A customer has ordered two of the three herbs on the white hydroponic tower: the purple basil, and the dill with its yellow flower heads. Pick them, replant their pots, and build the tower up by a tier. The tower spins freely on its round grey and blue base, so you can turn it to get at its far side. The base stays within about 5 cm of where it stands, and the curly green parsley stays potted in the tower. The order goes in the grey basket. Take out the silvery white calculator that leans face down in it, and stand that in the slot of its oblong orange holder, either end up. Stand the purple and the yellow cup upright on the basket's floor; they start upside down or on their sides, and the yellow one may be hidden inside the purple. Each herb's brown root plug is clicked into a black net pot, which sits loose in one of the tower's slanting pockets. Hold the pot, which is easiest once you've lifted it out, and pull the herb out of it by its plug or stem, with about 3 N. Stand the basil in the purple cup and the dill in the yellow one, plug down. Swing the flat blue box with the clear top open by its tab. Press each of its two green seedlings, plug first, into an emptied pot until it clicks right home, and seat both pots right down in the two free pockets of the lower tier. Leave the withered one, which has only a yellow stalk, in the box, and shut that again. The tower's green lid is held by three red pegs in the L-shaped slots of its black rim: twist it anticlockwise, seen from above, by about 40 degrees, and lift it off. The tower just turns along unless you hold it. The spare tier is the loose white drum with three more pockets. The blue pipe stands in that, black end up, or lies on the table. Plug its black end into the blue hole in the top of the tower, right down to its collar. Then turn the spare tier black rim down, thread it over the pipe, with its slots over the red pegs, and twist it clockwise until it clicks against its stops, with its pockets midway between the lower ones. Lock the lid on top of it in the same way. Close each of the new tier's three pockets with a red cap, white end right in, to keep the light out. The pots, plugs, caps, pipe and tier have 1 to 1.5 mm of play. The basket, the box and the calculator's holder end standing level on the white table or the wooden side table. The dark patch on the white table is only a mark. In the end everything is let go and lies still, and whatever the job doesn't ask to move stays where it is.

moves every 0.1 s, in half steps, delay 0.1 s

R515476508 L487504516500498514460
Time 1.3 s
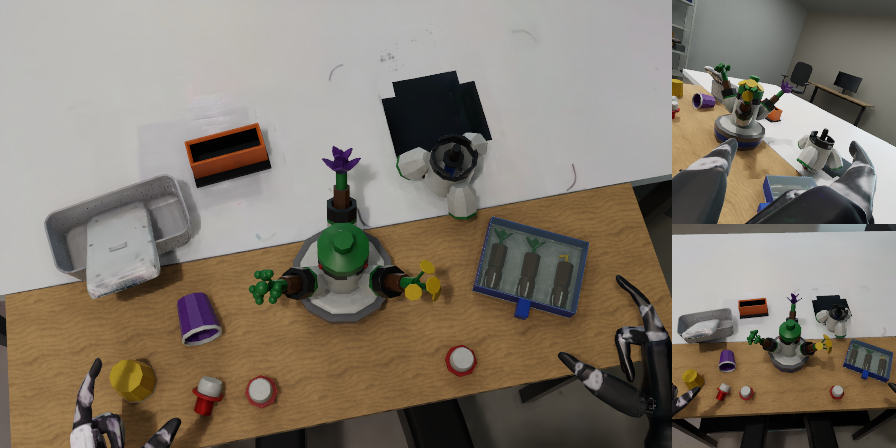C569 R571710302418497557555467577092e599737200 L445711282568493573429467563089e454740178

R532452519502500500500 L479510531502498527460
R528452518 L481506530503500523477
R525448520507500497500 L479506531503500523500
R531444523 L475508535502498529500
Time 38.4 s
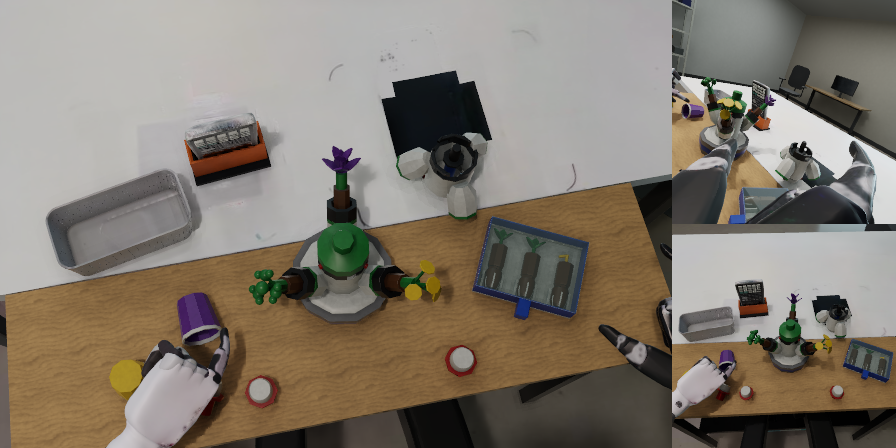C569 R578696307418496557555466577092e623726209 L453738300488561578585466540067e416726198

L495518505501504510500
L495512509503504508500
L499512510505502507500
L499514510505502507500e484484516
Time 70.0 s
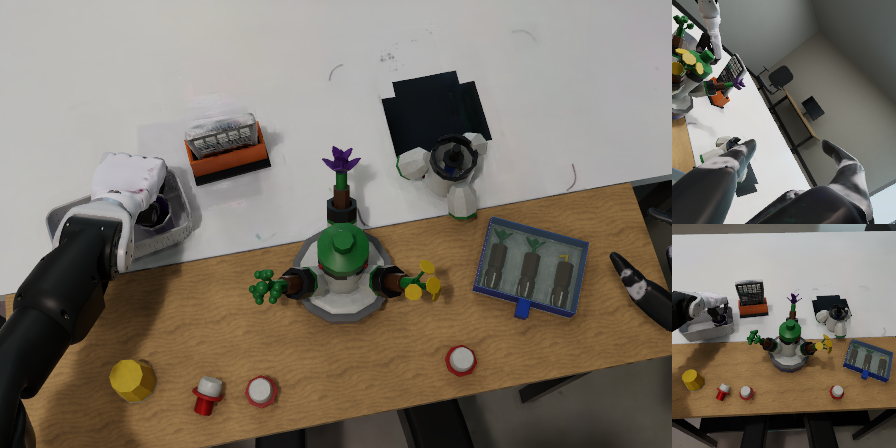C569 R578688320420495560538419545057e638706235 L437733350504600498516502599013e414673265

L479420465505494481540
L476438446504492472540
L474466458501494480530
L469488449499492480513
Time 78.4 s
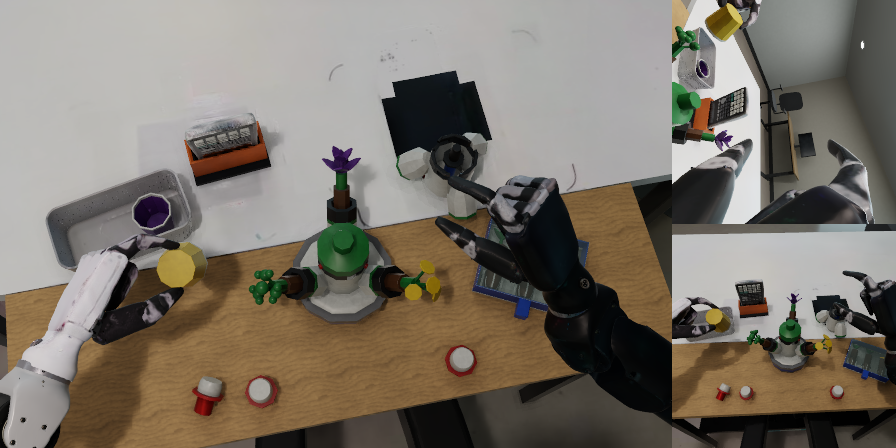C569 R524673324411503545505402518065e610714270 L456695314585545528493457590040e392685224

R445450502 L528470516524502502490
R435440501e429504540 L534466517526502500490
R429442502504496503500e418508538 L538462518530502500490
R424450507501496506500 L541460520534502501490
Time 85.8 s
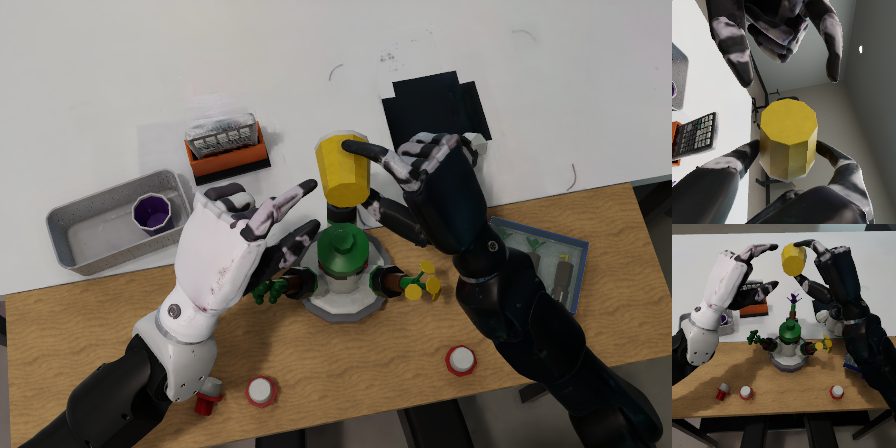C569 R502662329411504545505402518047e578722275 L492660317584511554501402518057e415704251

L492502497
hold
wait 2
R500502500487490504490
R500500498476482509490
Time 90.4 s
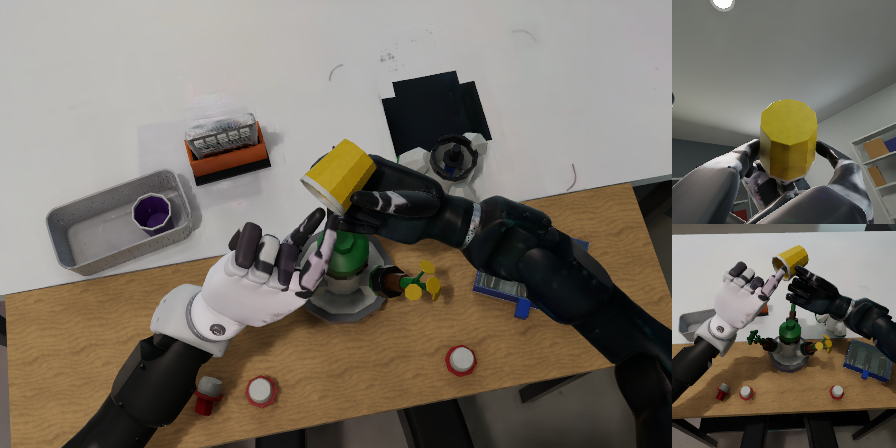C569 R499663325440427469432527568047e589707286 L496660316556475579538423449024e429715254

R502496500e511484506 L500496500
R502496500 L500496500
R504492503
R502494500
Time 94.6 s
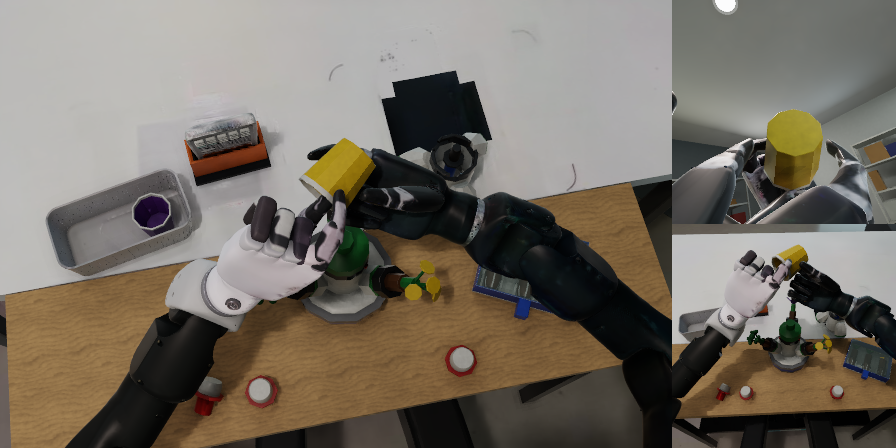C569 R500661326441425469432525568063e591705286 L499657321555472579537424447001e435714259

R512528504501500496500
R527546510
R549554511501508492500
R563556509502514488500e578490477
R550542503501510490500e569478486
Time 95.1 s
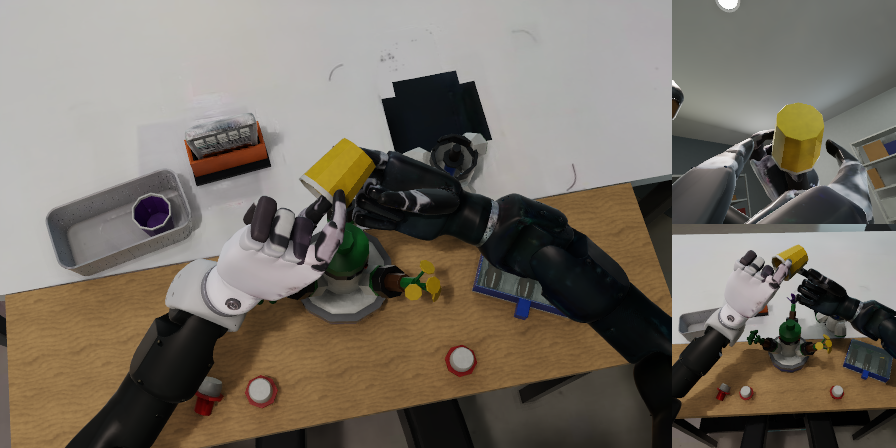C569 R507667327439427470434525571063e596705284 L499657321555472579537424447001e435714259

R557528496504514486500
R569516486508518485500
R572522480507518483500
R575532485505522481500 L485512504490496502500
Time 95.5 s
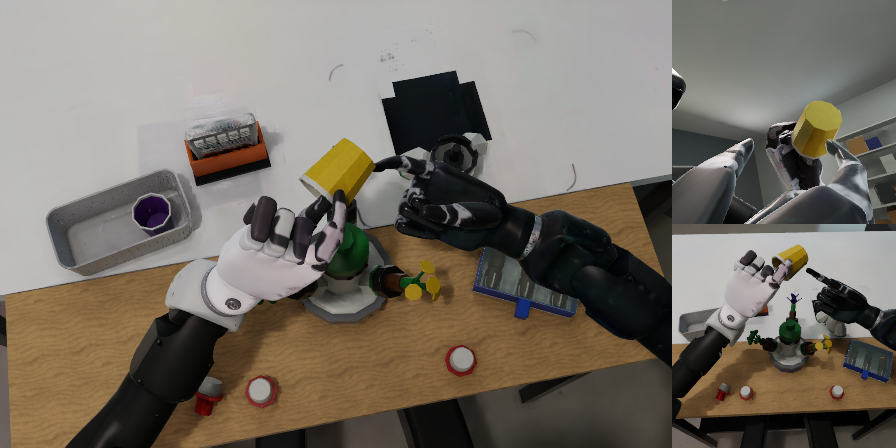C569 R518669324432432472443526578063e610702279 L499657321555472579537424447001e434714258

R576532481507522481500 L471524508479492503500
R576532479507522483500 L460530508477490503500
R576538479505522482500 L456532508477488503500
R576540479505522481500e574474434 L456532510475488504500
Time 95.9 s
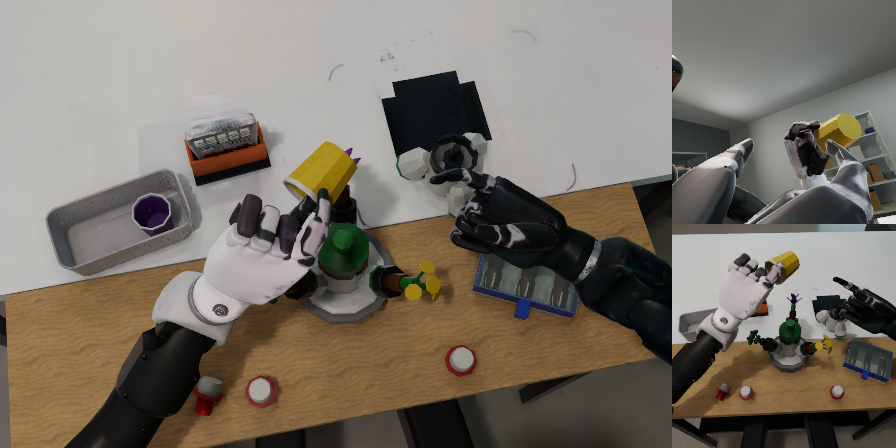C569 R532671321424439479456525586063e623699270 L493662324550485585541418461001e430716254

R576542479505522481500e570472434 L456530510477488505500
R576544479505522481500 L454530507477488505500e473508466
R576548479505522481500 L456530508477488503500e475508466
R574552479503522482500 L456530508477488503500
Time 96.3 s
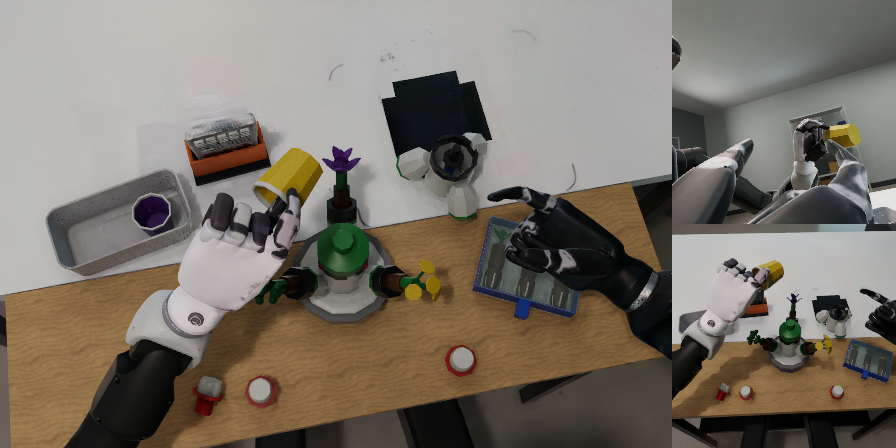C569 R545675317416448486471522593063e634695258 L485668326544500590546414478001e424716248

R574554481503522482500 L458530508475488504500
R572558478501520482500 L454528509475486504500
R570558478501520482500 L454526507477488503500
R568560476501520482500e526502421 L456528508477488503500
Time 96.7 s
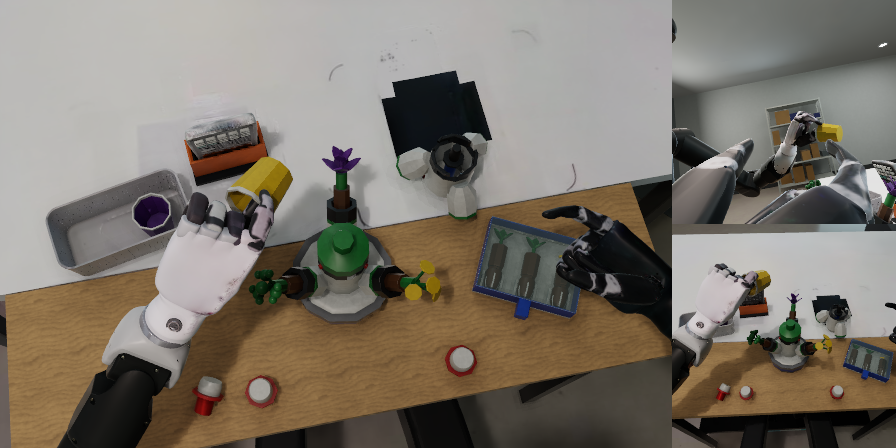C569 R561681313410457497488517598063e642692244 L477675328536519591549413499001e419716243

R568560476500520484500e520512418 L456528510477486505500
R567570473498518488500 L456526510479488503500
R563578473496518487500 L456526510479488503500
R566572477498520486500 L456528510477486505500
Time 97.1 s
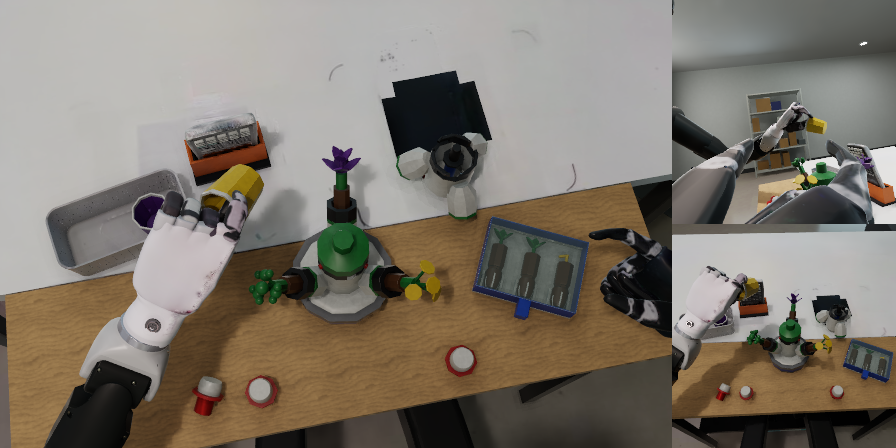C569 R571688310408462504499513599063e645692234 L470681330529532590550415515001e415714240

R566568479498520486500e499526423 L456526508477488505500
R541552484496512489500e491540440 L450530511473486504500
R518542488490506499500 L441536514469482506500e484488487
R501530492492500501500 L437536515467482505500e483488489
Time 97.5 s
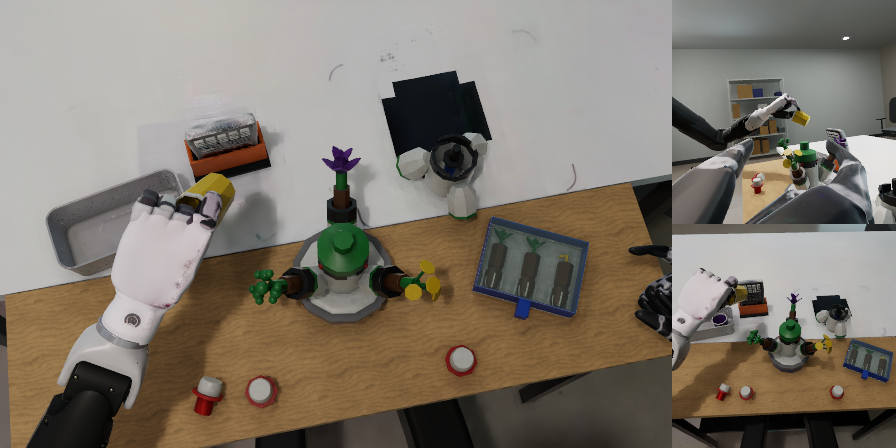C569 R579694307406468511508511599063e646695225 L461688333519551584550421536001e411712237

R500516498e488530484 L439536515467482503500
R500512500e486532484 L439538515467482505500
R500514498 L439536517465482507500
R499518496 L437532517467482507500
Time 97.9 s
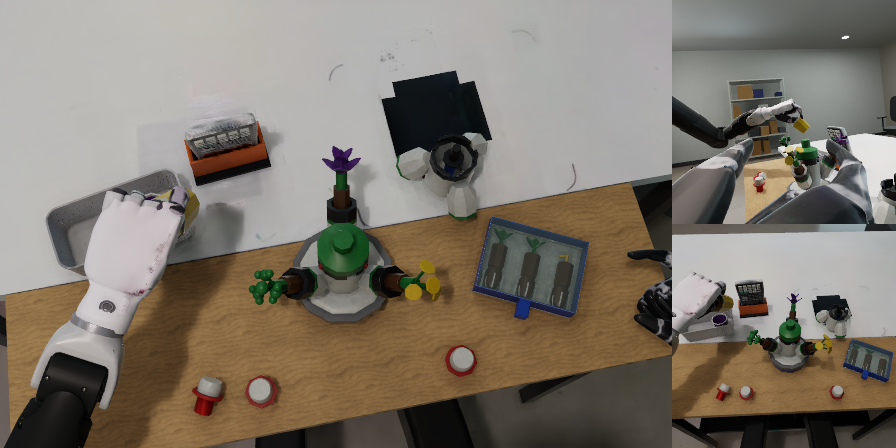C569 R579694307406467511508511599063e644699223 L448699335507573568546437563001e408708237

R498516498 L437528519469482506500
R498514498e491518491 L439532519467482505500
R498512498e490520488 L439532519467482505500
R500512498 L440530522467484507500e500476528
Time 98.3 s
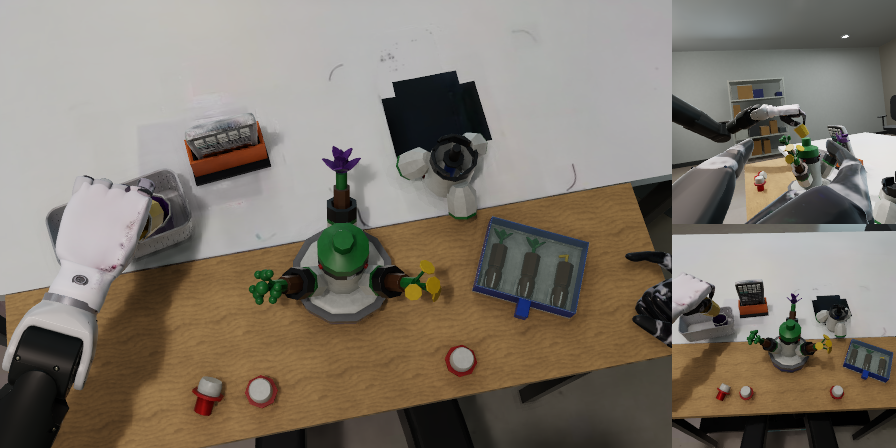C569 R579694307406467511508511599063e643700222 L436707338497588548539457581001e406702240

R498514498 L440530522467484507500e504476531
R498514498 L444530522469482504500
R498514498 L448526523469484504500
R498514498 L471516516481492503500
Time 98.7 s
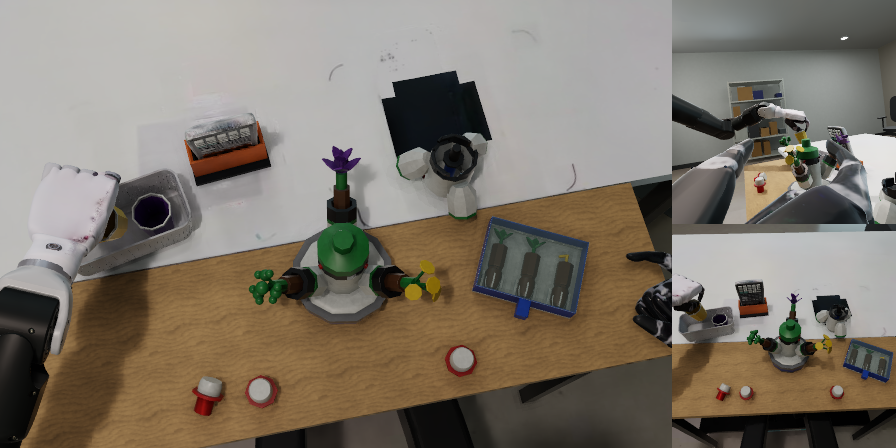C569 R579694307406467511508511599063e643702222 L425715340490596526529477593001e406698245

R498514498 L476510515485492504500
R498512498 L476518513483492504500
R500508500e495512493 L474522514482492501500
R500506500e495512495 L484510512488496500500
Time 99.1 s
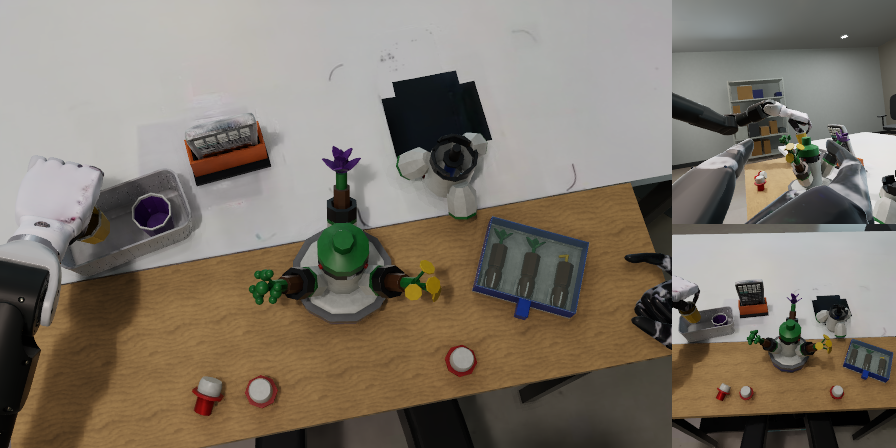C569 R579695307406468511508512599063e642702221 L419719342487598515525489596001e407695249

R500504500 L491508509492496501500
R500506500 L495510507494498501500
R500504500 L495516505494498501500
R500504498 L495514505494498501500
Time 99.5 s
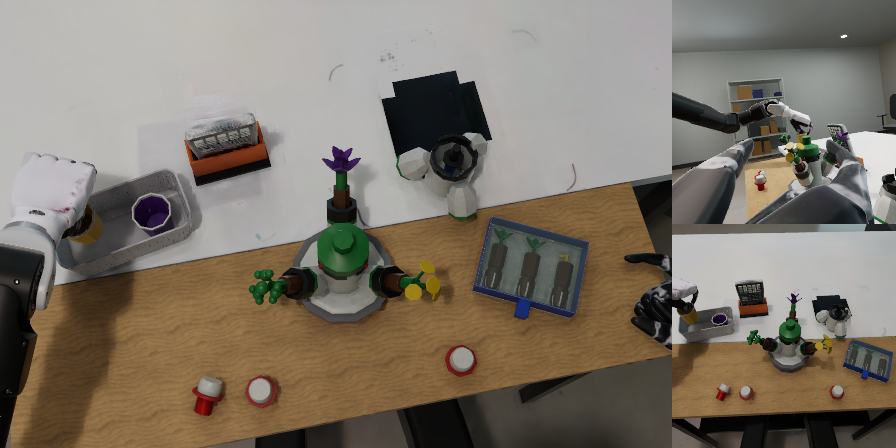C569 R579696307406468511508512599063e642703221 L418721343487599511523493597001e408694251

R498504498 L495512503
R498504500 L497510504496500501500
L495512503494498501500
L497508506
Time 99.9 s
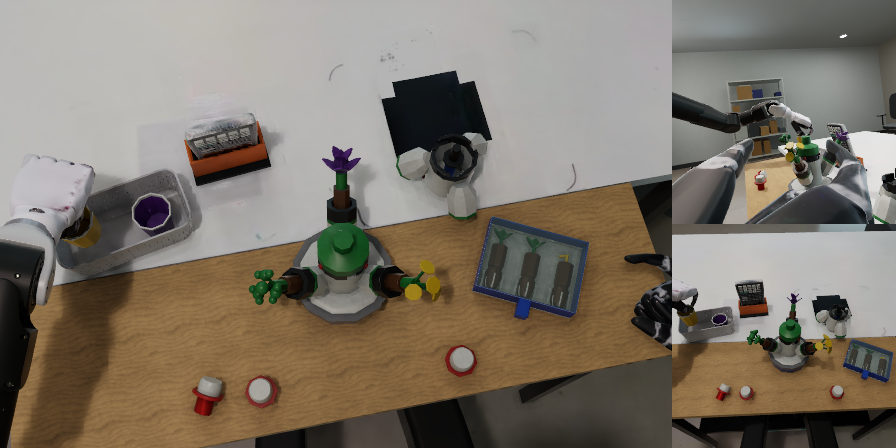C569 R579696307406468512508512599063e642703221 L416724343486599507521496598001e409694252

L501502504
L504498503
L504496503
L504498503
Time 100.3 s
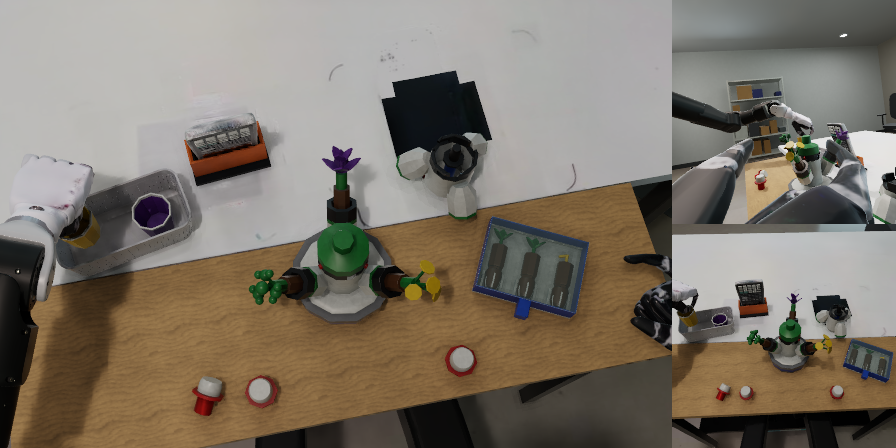C569 R579696307406468512508512599063e642703221 L416724343486599506521497598001e409693253

L504498503
L504498503
L504498503
L504498503
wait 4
L500518500
L502536500496500501500
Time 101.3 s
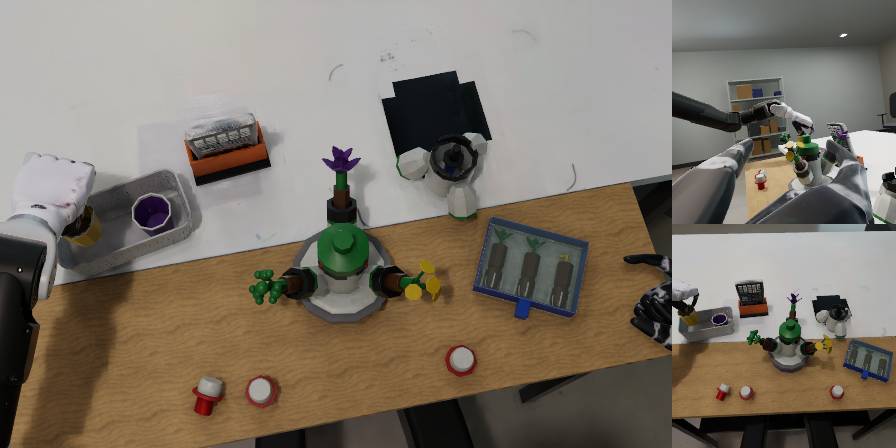C569 R579696307406468512508512599063e642703221 L416725344485599506521497598001e410694253

L504552499
L507556497
L503542496
L501536496
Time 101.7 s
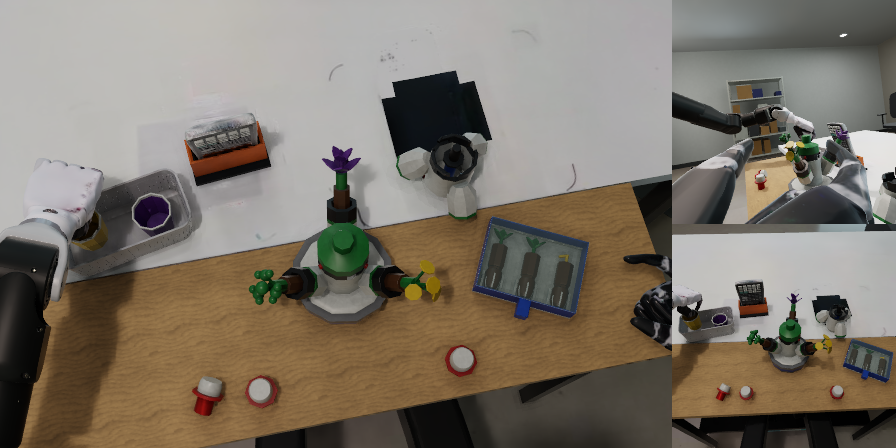C569 R579696307406468512508512599063e642703221 L417733344485599505521499598001e412697253

L500530498
L501530496
L501522496
L500520498
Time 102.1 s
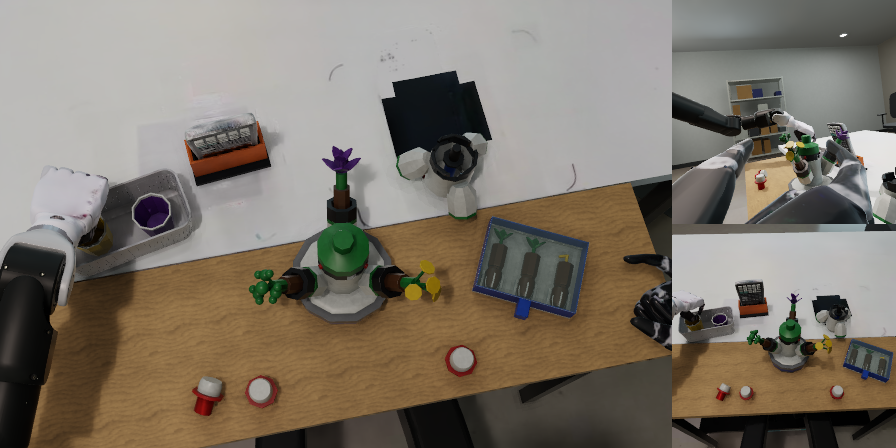C569 R579696307406468512508512599063e642703221 L417736344485599504521499598001e412698253

L500518498
L500518498
L500520498
L500520498
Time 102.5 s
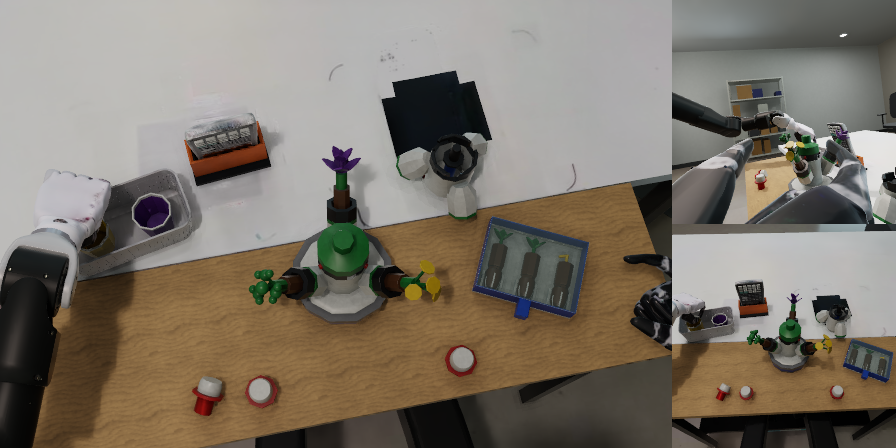C569 R579696307406468512508512599063e642703221 L417739344485599505521499598001e413699253

L500516498
L500510498
L500506498
L500506498
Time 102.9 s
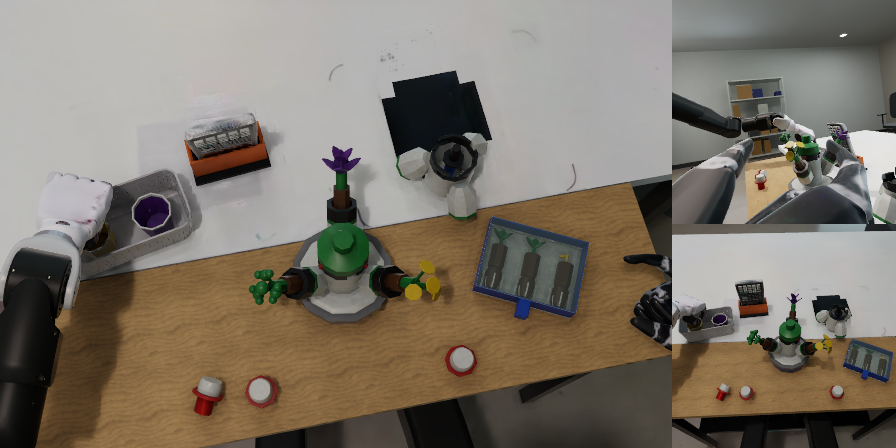C569 R579696307406468512508512599063e642704221 L417740344485599505521499598001e413700253

L500504498
L500504498
L498506498
L500506498
L499506496
L501506496
L498506498
L499506496
L501506496
L498506498
L499506496
L501506496
R475516504505498493485 L498504498
R450532509512496486485 L498504500
R441530514514494486492 L500502500
R441524520516494488500 L500502500500500500518
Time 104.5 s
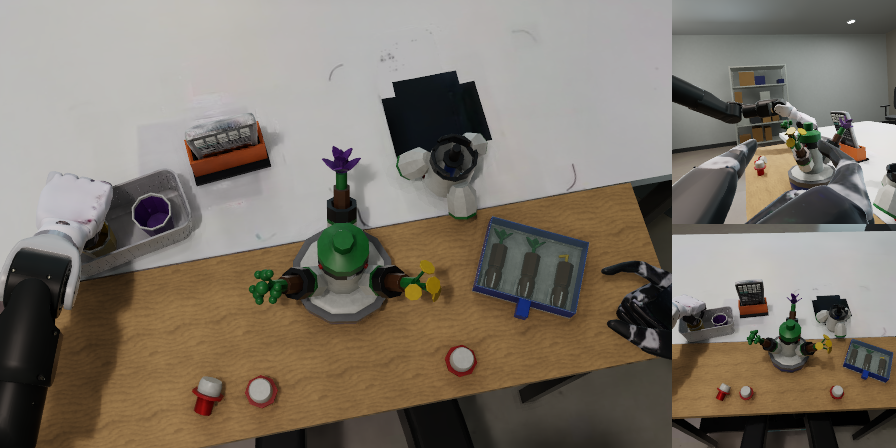C569 R570703308403478506505505600053e638708225 L417740344485599505521499598002e413700253

R438526521516494486500 L500502498500500500518
R439526519516494488500 L500502498500500500512
R439524519516494486500 L502484498
R436526521516496486500 L505466497
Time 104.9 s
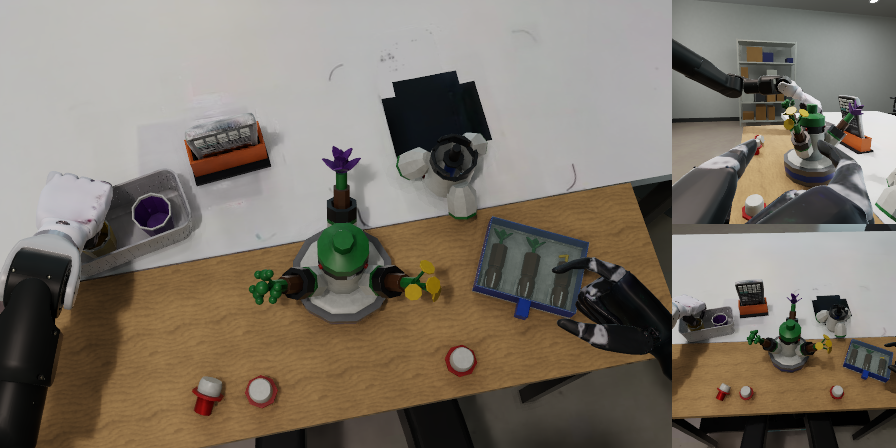C569 R559711310400490500501495600053e633715232 L418740344485599504522500598013e413699253

R438524521516496488500 L505456497
R437524519514494488500 L501448494505498497500
R435526519516494486500 L501442490505498493500
R437524519516494486500 L500446488505498493500
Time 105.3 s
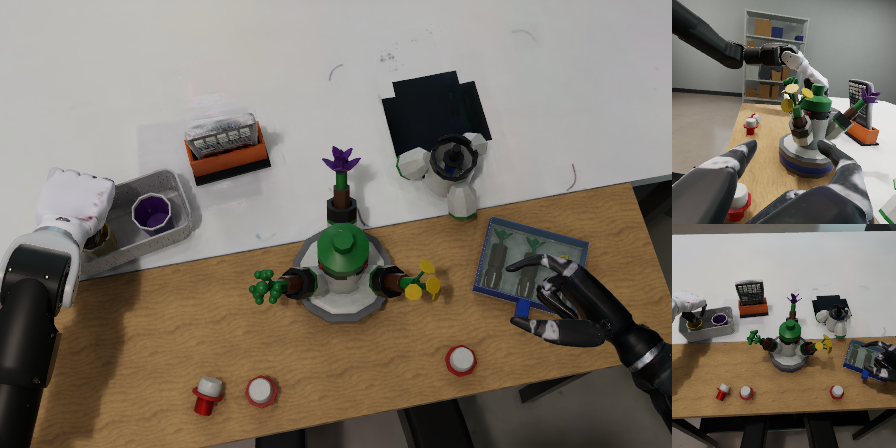C569 R549717312400501496496486599053e627719238 L420732342487599504522499597013e411698252

R436524521514494488500 L500454476508498489500
R434526521516494486500 L503460466511498483500
R435526519516494486500 L500472458509498481500
R435524519514494488500 L497484451507496479500
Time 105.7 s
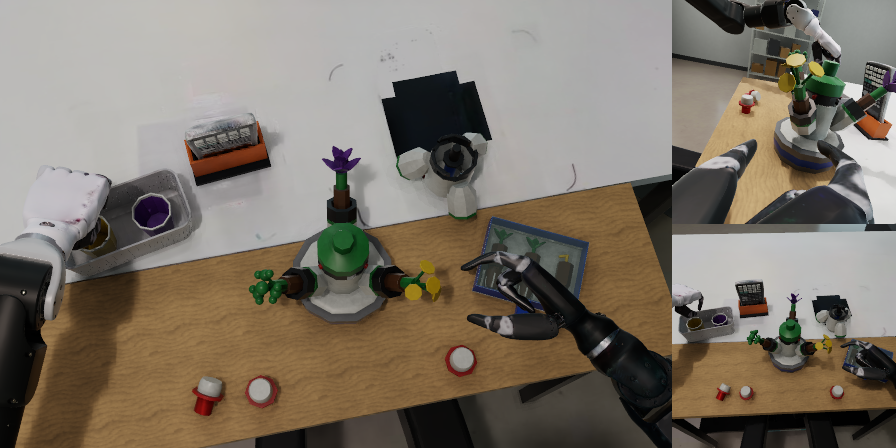C569 R536726315401515493489477597053e619724246 L423723337499599512522489597013e407698245

R433524518514494488500 L498486447509496477500
R435524519514494486500 L500486447509498479500
R458508514509496493500 L501484439512496473500
R482494510e478510509 L504478432515496468500
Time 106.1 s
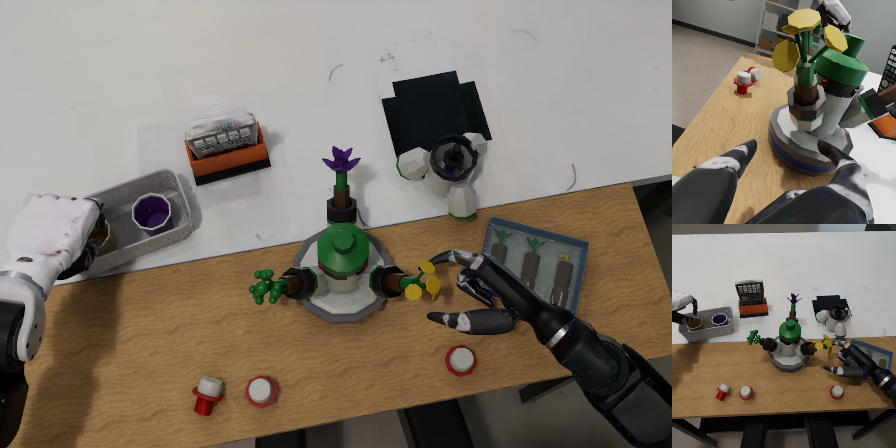C569 R526730317403523490484472595053e613726250 L425718329514597519519479596013e404701237

R497494506e490508499 L495492449509496481500
L496494447507496481500
R498504498 L507482438510498471500e504538432
R500504498 L499486453509498481500e506532448
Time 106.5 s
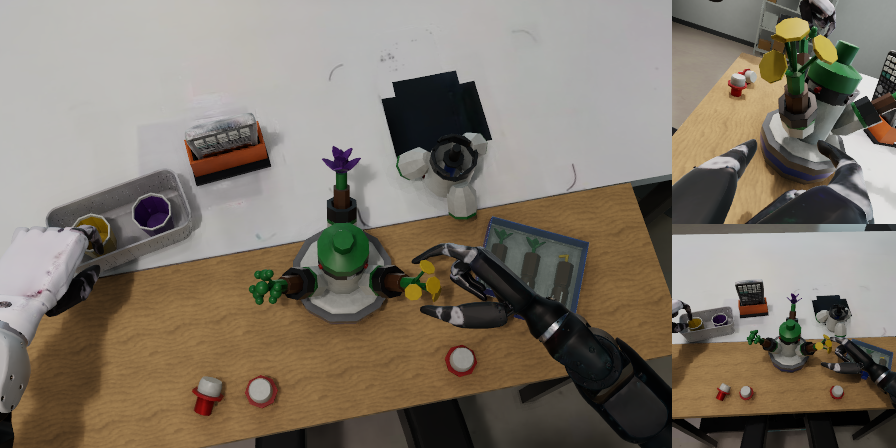C569 R526729318403522491485470594053e611727251 L427713319531591527514468593013e402706225

R500504498 L501492452507496479500
L515486440511498469500
L505490454509498479500
L503494450507496479500
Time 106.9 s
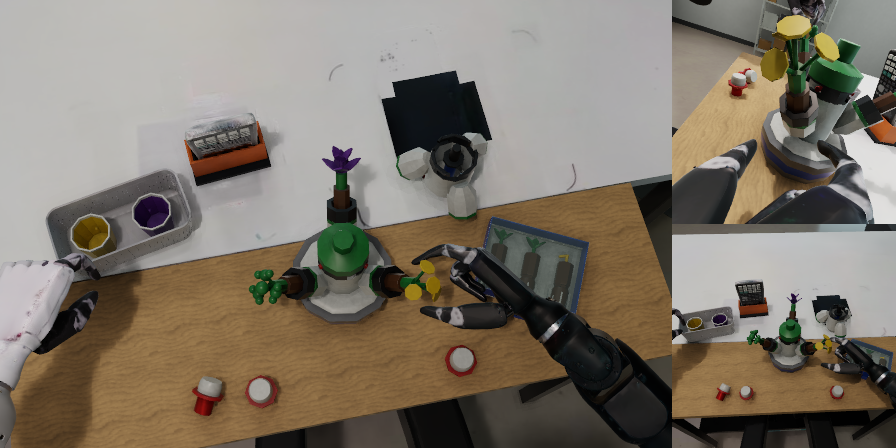C569 R526729318403522491485470594052e611727251 L428710310543584533508460591013e403712215

L511482441513498470500
L507488454509498479500
L503496452507496479500
L511482441513498470500e535540440
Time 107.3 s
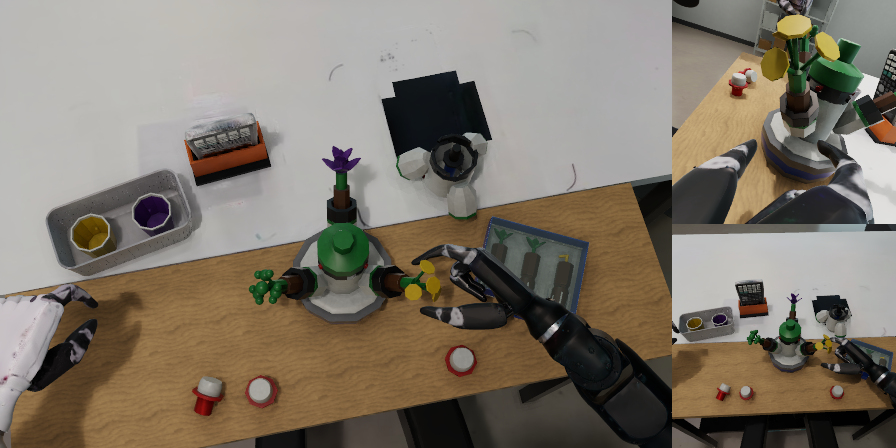C569 R526729318403522491485470594052e611727251 L431705301558571540500451587013e407717205

L507488454507498479500e531532456
L506494458505498481500
L508486457509498477500
L507486454509496477500
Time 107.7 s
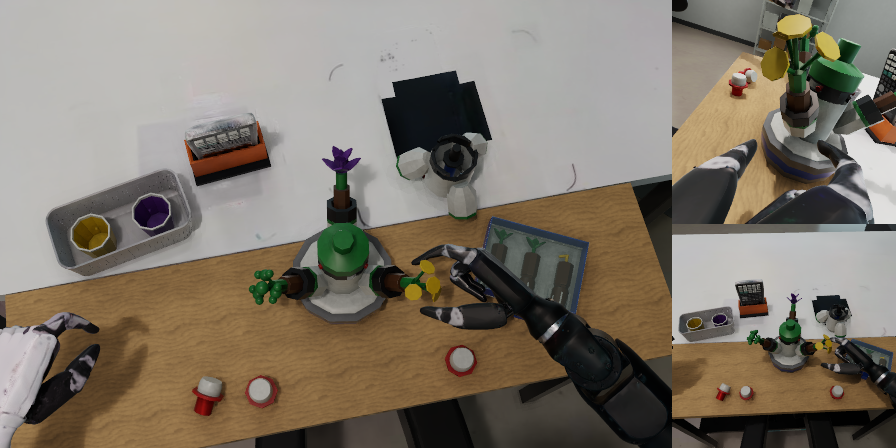C569 R526729318403522491485470594052e611727251 L433702294567560544493446584013e411722199

L502498470504498486500
L502498476503498490500
L504492476506498489500
L504492476504498488500
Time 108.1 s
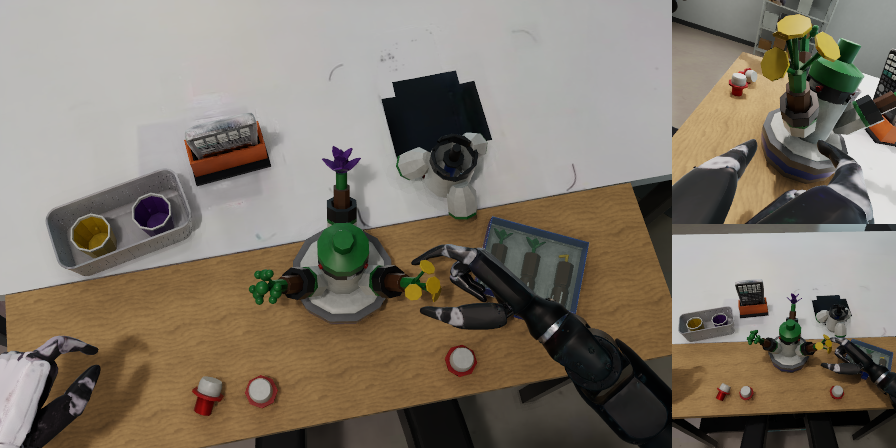C569 R526729318403522491485470594052e611727251 L435700289571553546488444582013e415724193

L503494480503500490500
L501494482503498490500
L500494484503498490500
L502494484503498492500
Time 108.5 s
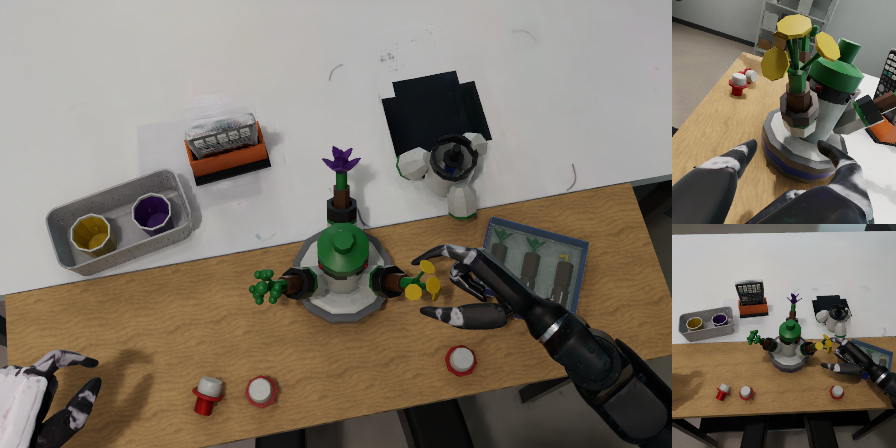C569 R526729318403522491485470594052e611727251 L436699285574547548484443581013e418726190

L502494484503498492500
L500496488503500494500
L497500493
hold
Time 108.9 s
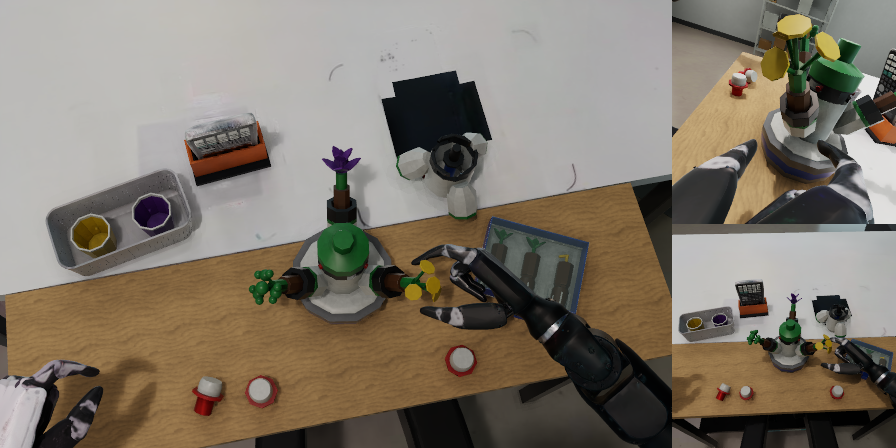C569 R526729318403522491485470594052e611727251 L436698284576544548483442580013e419727188

hold
hold
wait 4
R483502504
R465504507
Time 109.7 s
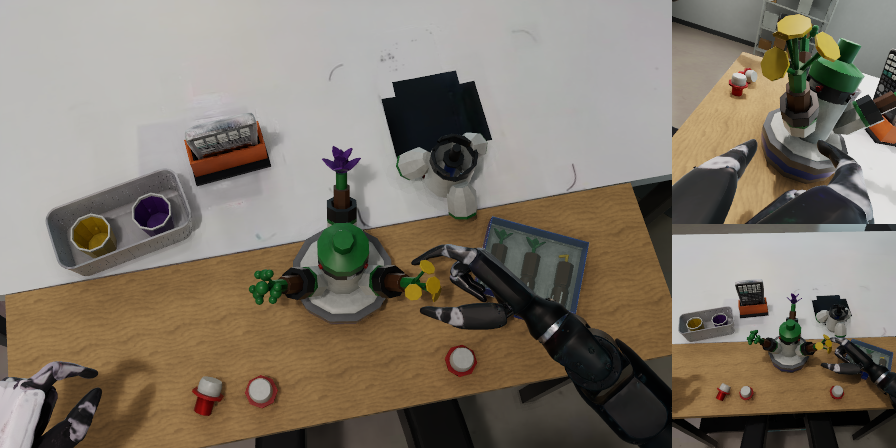C569 R525730318403523491484471594052e610727252 L436698284576544548483442580013e419727188

R459502504500498502500
R461492504
R472492496502496502500
R482494487502494502500
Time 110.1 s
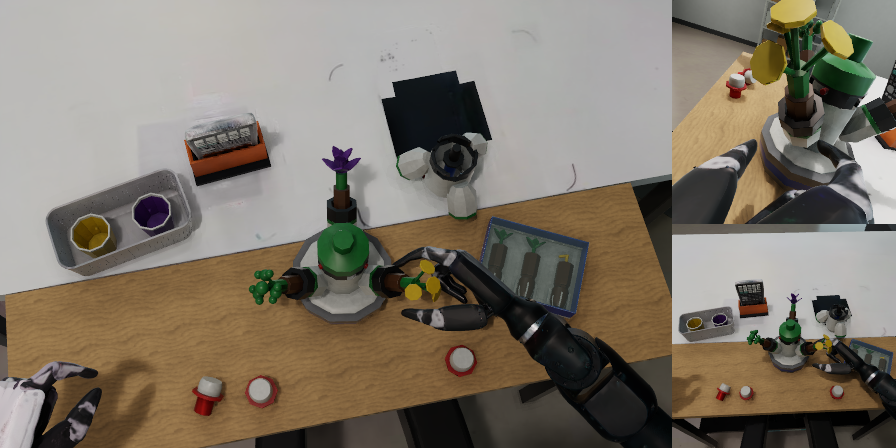C569 R519731317403522489483471594052e607728253 L436698284576544548483442580013e419727188

R487494478502490500500
R486496470502488500500
R488496474502490500500
R489494480502490500500
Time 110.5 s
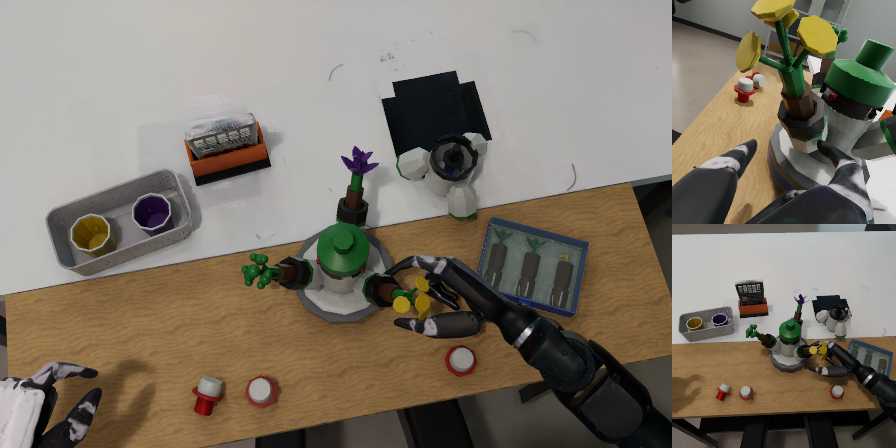C569 R516731313404523483477471593052e607729253 L436698284576544548483442580013e419727188

R490496482502490500500
R488496482502490502500
R490496486500492502500
R489494490500494500500
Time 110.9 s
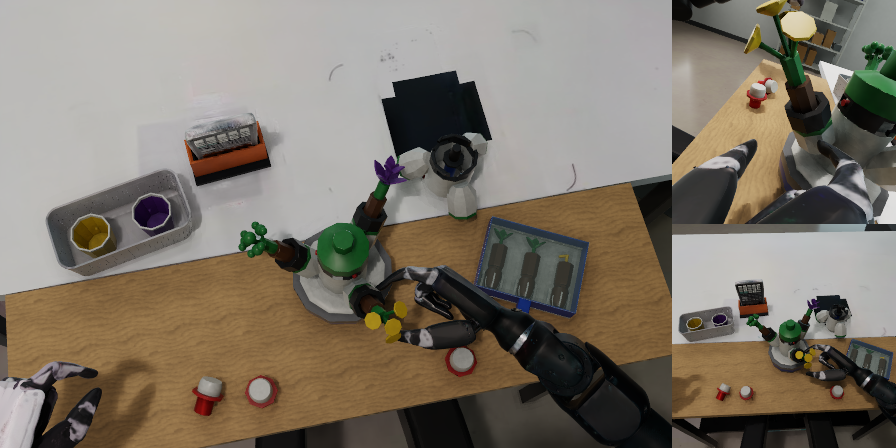C569 R515731310405523478472471592052e606729253 L436698284576544548483442580013e419727188

R489494492502492500500
R487494490502492500500
R487494492502494502500
R490494497
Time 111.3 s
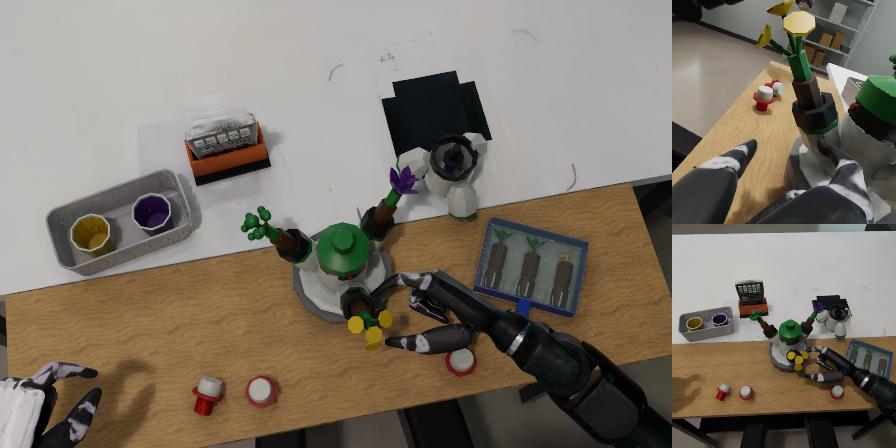C569 R513731308406523475468471590052e606728254 L436698284576544548483442580013e419727188

R494494499
R498494500
R498494502
R498494502
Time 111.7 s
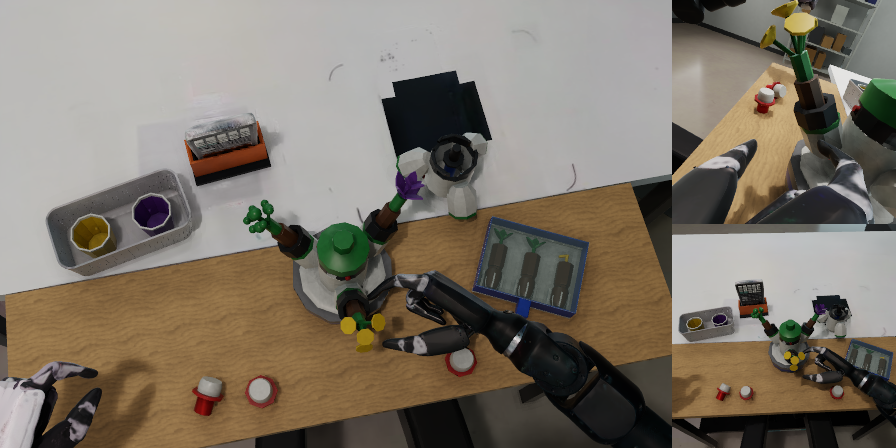C569 R513731308406523474468471590052e606729254 L436698284576544548483442580013e419727188

R498494502
R498496500
R500496502
R500496502
R500496500
R498496500
R498496502
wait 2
R510496499 L529506508500504502519
R522494499 L558512517499508504519
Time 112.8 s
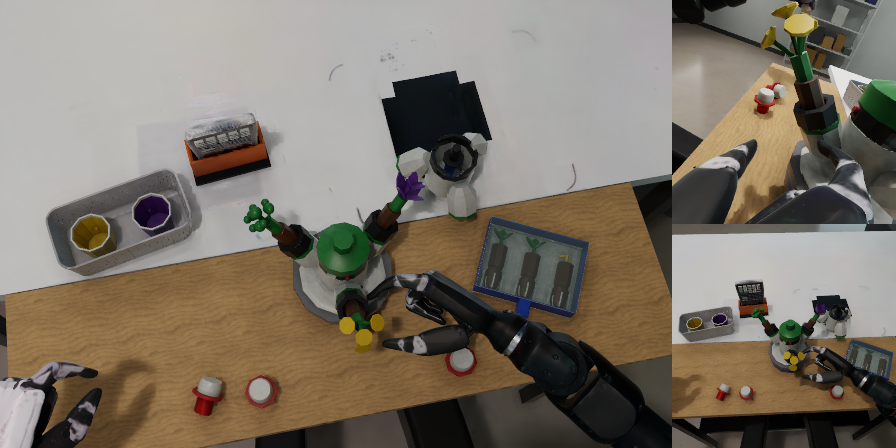C569 R513731308406522474468470590052e606728254 L436699284575545549483442580021e420728189

R531494498 L578514522500512502512
R526498500 L556504516502510500500
R521500497505504497509 L556504516502510502500
R517496496508506497509 L564510522499510504500
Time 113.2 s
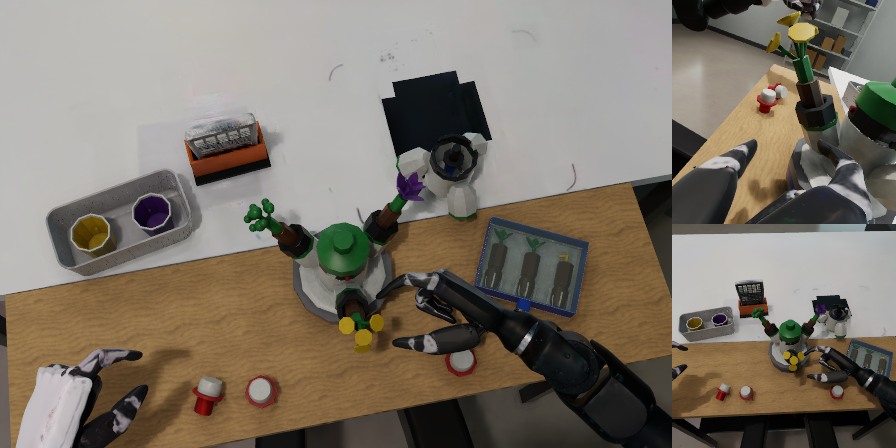C569 R516729307406523474468469589053e609727253 L447702287577547544489442581030e423731194

R518494499510508498505 L579512524499512504500
R514498500506506499500 L558504517502510502500
R508498499510508498500 L558504515502510500500
R502494500517512496500 L566510520502510502500
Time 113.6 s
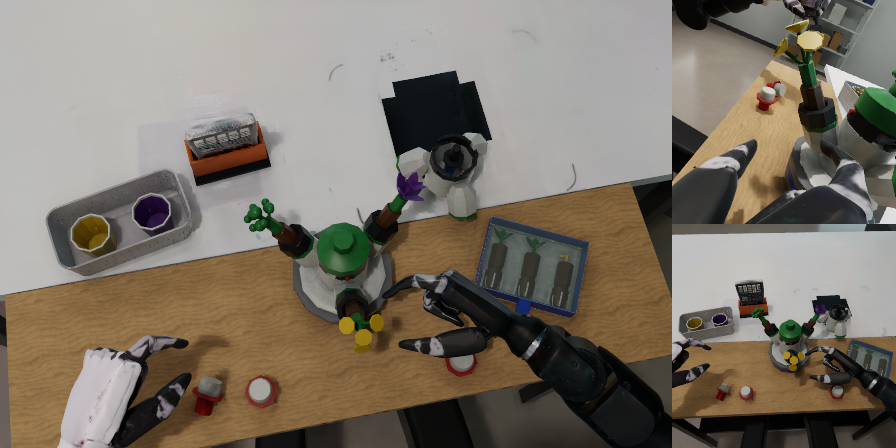C569 R518728307406526479471463588055e610727251 L459704291578548540495442581030e426733200

R500490498517512496500 L580510522500514502500
R500492498510508499500 L558504517500510502500
R498492498512510500500 L556504516502510502500
R496492499516514498500 L566508520501510504500e544520545
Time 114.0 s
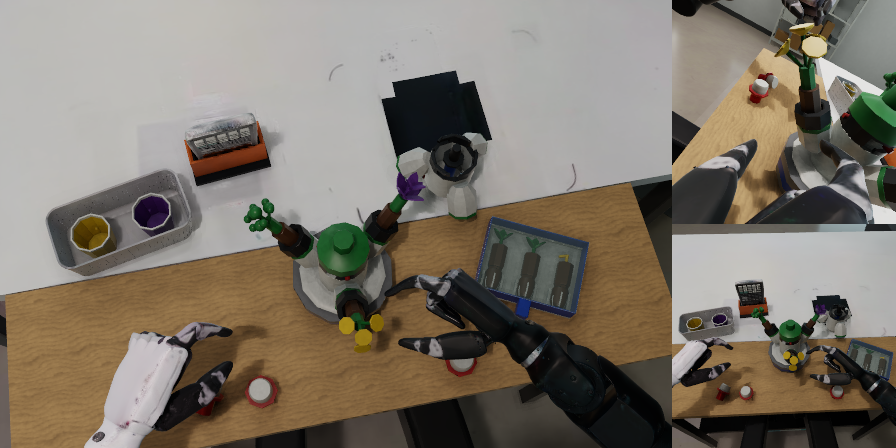C569 R518726308405530491477453585055e610729249 L472707294579551534502442581030e432737207

R494488497518514499500 L580510522499514504500e555524553
R496492497512508500500 L560502517500510500500
R496492497512508500500 L558502517502510500500
R494490499518514499500e485516480 L564510520500510502500
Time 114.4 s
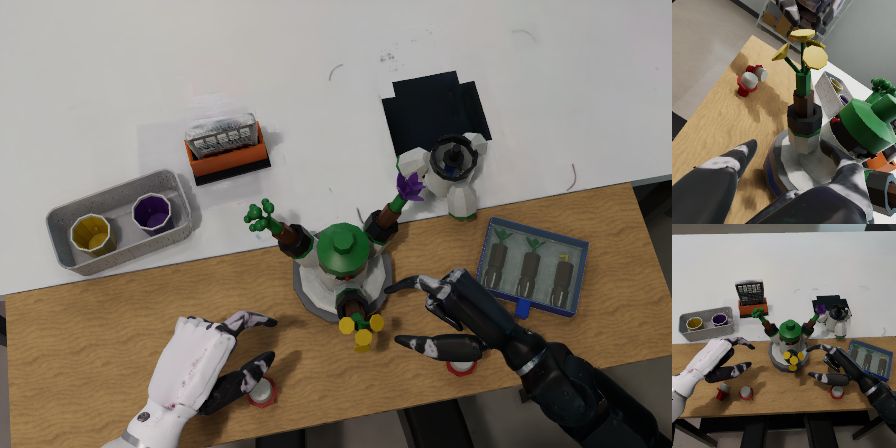C569 R517724308406533502482443580055e608731247 L483709298580552529508442581030e440739214

R492488497518514499500e481518477 L574512521500512502500e557514541
R495494495510508501500 L551504514500508502500e550512530
R496494497508508501500 L545504511500506498500
R496494499512510500500 L541508512502504500500
